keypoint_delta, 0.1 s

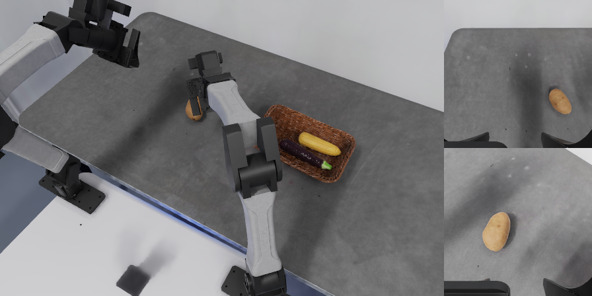R -27 779 709, -10 76 64, 97 -6 22, 74. L -275 653 784, 35 67 65, 87 2 -49, 74. Camera 895, 0 81 59, 100 0 0

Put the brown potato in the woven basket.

R465504516515485528519490500 L500500500500500500500500500
